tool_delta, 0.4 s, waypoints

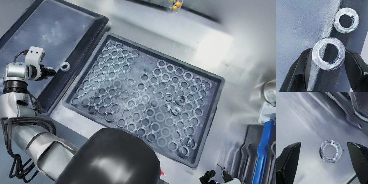R 265 644 -94, 57 78 27, 38 4 -92, 61. L -373 659 318, 11 90 43, 98 -2 -21, 42. Camera 710, 0 94 33, 100 0 0

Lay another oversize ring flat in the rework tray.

R481521509515489474501 L483488525502499499483
